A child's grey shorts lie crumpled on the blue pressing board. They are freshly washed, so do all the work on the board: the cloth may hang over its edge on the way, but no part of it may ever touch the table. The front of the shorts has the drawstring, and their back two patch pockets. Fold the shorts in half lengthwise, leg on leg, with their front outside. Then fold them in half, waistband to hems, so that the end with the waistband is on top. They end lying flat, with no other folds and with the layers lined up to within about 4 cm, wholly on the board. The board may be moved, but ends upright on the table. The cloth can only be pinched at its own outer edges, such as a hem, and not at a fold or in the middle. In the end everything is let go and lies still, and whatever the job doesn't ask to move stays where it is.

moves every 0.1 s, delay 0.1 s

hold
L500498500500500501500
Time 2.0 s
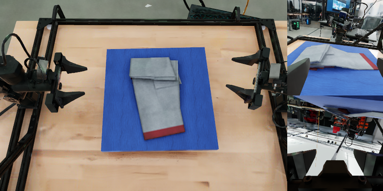C567 R559651332404503528473515405080 L455651326600501504504489401080

L501496499500500503500
L502492498499500504500
L503490497499501506500
L505489497499500507500
L508487496499500508500
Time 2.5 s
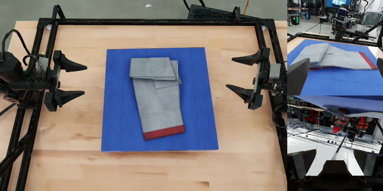C567 R559651332404503528473515405080 L456647325599510502504489401080

L510486495499500509500
L514486494499500510500
L517487492499500510500
L521488491499500511500
L525489489500500512500
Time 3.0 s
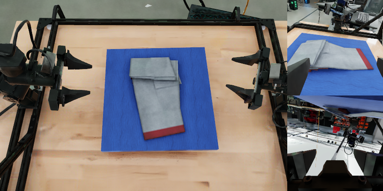C567 R559651332404503528473515405080 L463641322596527502505489401080

L529492488500500512500
L532495485499500512500
L534500485500499513500
L537503483500499512500
L538507483501498512500
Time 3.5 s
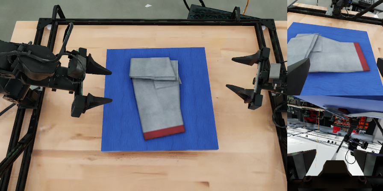C567 R559651332404503528473515405080 L479640314587549503508492401080

L539512482500498512500
L538517481501498512500
L537520481501498511500
L535524481501499511500
L533527483501499511500
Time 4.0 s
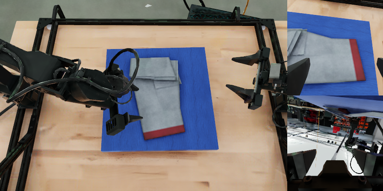C567 R559651332404503528473515405080 L497650304575565507513496401080

L530529484502498510500
L527530485502498509500
L523529486501498508500
L520526488501499507500
L516524490501499506500
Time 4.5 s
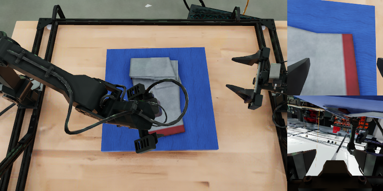C567 R559651332404503528473515405080 L509664297564576511516501401080

L512520492501499504500
L508515495501499503500
L504508497
L502502499
hold
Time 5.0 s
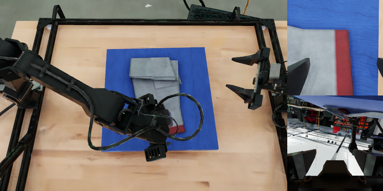C567 R559651332404503528473515405080 L513671295560579513516504401080

hold
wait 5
L501501499500500500460
L501504498500500500460
L500505497500500500472
L500503498500500500492
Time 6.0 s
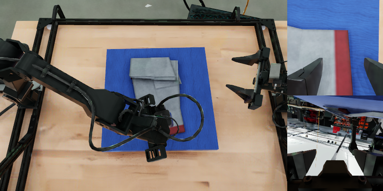C567 R559651332404503528473515405080 L513672294560579513516503401041

L500504498
L500503498
L500504498
L500503498
L500504498
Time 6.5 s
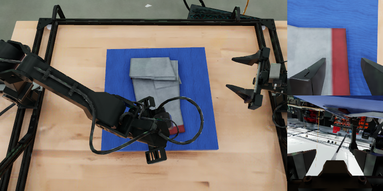C567 R559651332404503528473515405080 L513673293560579513516504401040

L500505499
L500504500
L500505500
L500505500
L500505500
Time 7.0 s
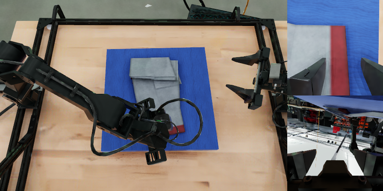C567 R559651332404503528473515405080 L513675293560579513516503401040

L500505500
L500505500
L500504500
L500505500
L499506500
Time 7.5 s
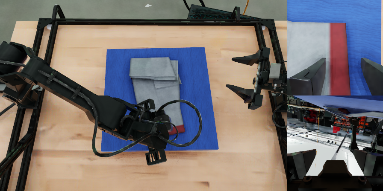C567 R559651332404503528473515405080 L513677293560579513516503401040

L499506499
L499505500
L499505501
L500500500
L500500500500500500500
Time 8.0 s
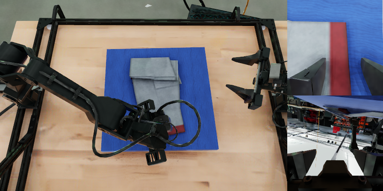C567 R559651332404503528473515405080 L513678293561578513517504401040

hold
L499502500
L499499500
L499496500
L500496500500500500460
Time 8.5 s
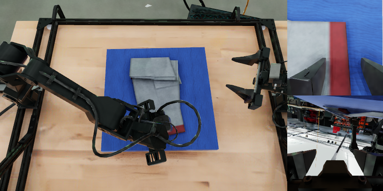C567 R559651332404503528473515405080 L513677293561578513517504401040

L500499500500500500460
L500500500500500500473
L501499500500500500488
L500499500500500500489
L500499500500500500489
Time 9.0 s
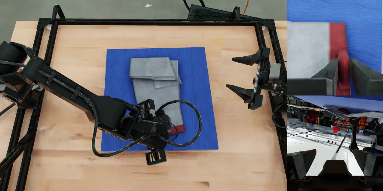C567 R559651332404503528473515405080 L513677293561578513517503401012

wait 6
L498498495
L497495490500502500490
L497493487
L497492487500502499490
L496492487
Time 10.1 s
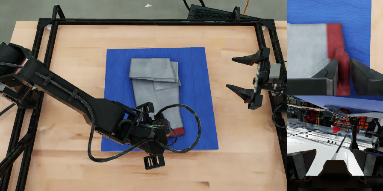C567 R559651332404503528473515405080 L512674289561578512514503401012

L496493489500502500490
L494485482500503500490
L492476475500504500490
L491469471498505499490
L491467474496505499490
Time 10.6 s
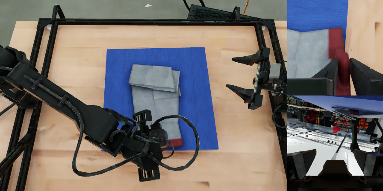C567 R559651332404503528473515405080 L509666278562578507508503400012

L491464477494504499490
L491464478494504500490
L493461484493504499490
L494459491492504499490
L495458499491502500490
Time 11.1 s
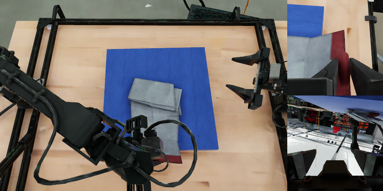C567 R559651332404503528473515405080 L505647269563578494502491400012

L495458505490502500490
L496459511491501500490
L497460514491501499490
L498464522492500499490
L499467527492500500490
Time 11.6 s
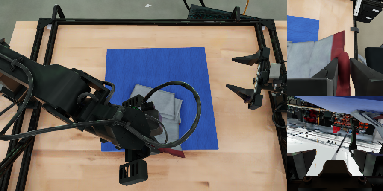C567 R559651332404503528473515405080 L504627275563576481501475403012

L499471531491500500490
L499476534490501499490
L499485526492501499490
L499491517494500500490
L499494512495500500490
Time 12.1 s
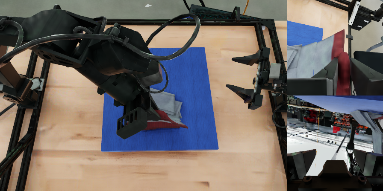C567 R559651332404503528473515405080 L504616288563572471501462408012

L499496512495500500490
L499496512496500500490
L500496510497500500490
L500496508497501499490
L500497508497500500490
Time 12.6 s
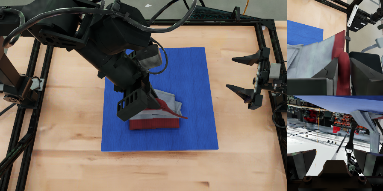C567 R559651332404503528473515405080 L504614293563570466502455411012

L499498507497500500490
L500498507497500500490
L500500506
L500498506498500499490
L500498506498500499490
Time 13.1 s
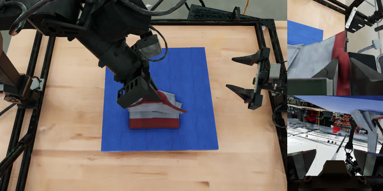C567 R559651332404503528473515405080 L504614297563568463502451413012

L499498504497500500490
L499499505
L500499504498501500490
L500499505
L500498505498500499490
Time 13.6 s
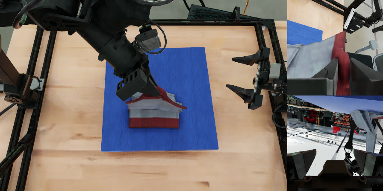C567 R559651332404503528473515405080 L504613299563567460502447415012

L500499505
L500498504498500500490
L500499505
L500499505498500500490
L500500504
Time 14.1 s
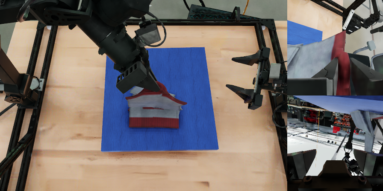C567 R559651332404503528473515405080 L504612301563566458502445417012

hold
hold
hold
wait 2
L500483500494500500490
L500466502488500500490
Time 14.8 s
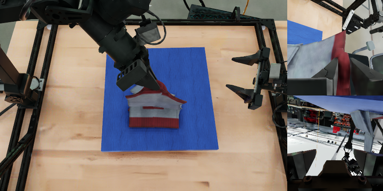C567 R559651332404503528473515405080 L504611302563564456501443418012

L499473508489500499490
L498490512494500499490
L500500515496500500490
L500499516496500500490
L500497514496500500490
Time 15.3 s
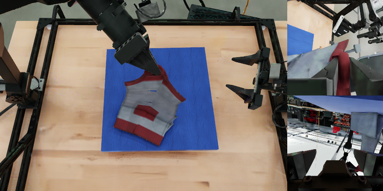C567 R559651332404503528473515405080 L504603307564557449502432427012

L500500513
L499502514
L499503515
L500504515
L500503515
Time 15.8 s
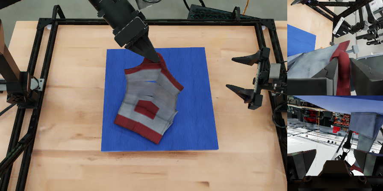C567 R559651332404503528473515405080 L504604314564556447502430428012

L500503514
L500506513
L500509511
L500511511
L500510511
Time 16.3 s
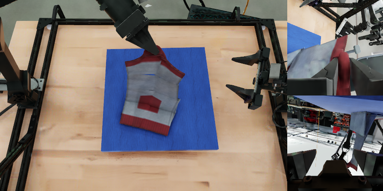C567 R559651332404503528473515405080 L504607320564556447503430429012

L500510512
L499509511
L499509510
L500510510
L500511510
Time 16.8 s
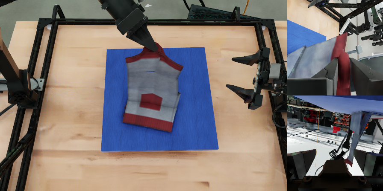C567 R559651332404503528473515405080 L504612325564556447502430429012

L500511511
L500511511
L499509509
L499510509
L500511510
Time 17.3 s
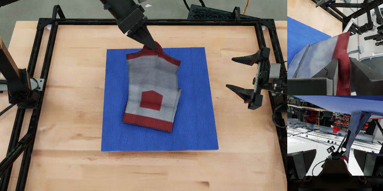C567 R559651332404503528473515405080 L504617330564556447502430429012

L500511510
L500511510
L500512510
L500511509
L500511510
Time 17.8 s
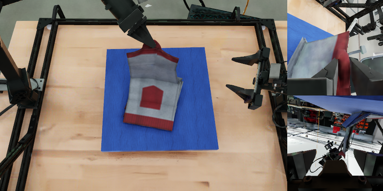C567 R559651332404503528473515405080 L503622335564556447502430429012

L500512509
L500512510
L500512510
L500512509
L500511509
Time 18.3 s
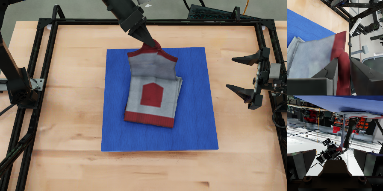C567 R559651332404503528473515405080 L503628340564555447502429429012

L500512509
L500513509
L499513510
L499512509
L500512509
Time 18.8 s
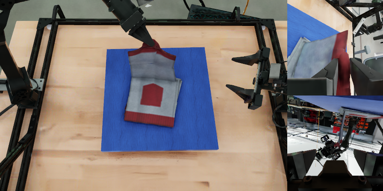C567 R559651332404503528473515405080 L503633344564555447502429429012

L500512509
L500511509498500500490
L500512509
L500512509498500500490
L500512509498500500490
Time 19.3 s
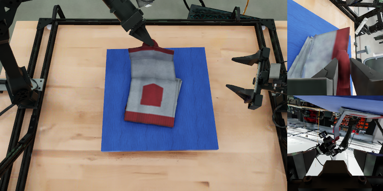C567 R559651332404503528473515405080 L503639348564554445502428431012

L500512509
L500512509498500500490
L500512508
L499513508497500500490
L499513509
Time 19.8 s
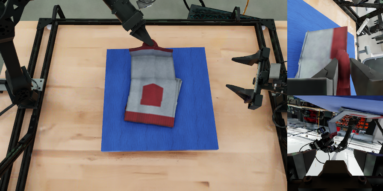C567 R559651332404503528473515405080 L503645352564552443502425433012

L500512509498500500490
L500512509498500500490
L500511508
L500512508498500500490
L500512508498500500490
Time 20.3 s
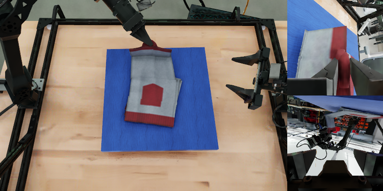C567 R559651332404503528473515405080 L503651356564550442502423436012

L500513508
L499513508498500500490
L500513507497500500490
L500512507
L500512507498499500490
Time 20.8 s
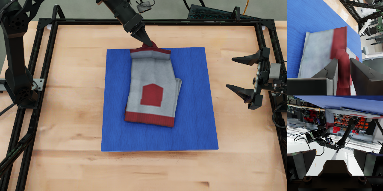C567 R559651332404503528473515405080 L503657360564547440502420439012

L499513507
L499513507498500500490
L500513507
L500512507498500500490
L500510506
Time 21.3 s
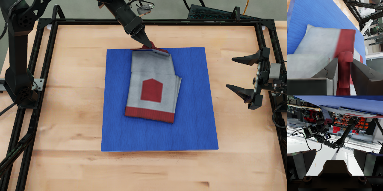C567 R559651332404503528473515405080 L503663362564546439502419442012

L500508505
L500508504499500500490
L500507504
L500507504
L500506503
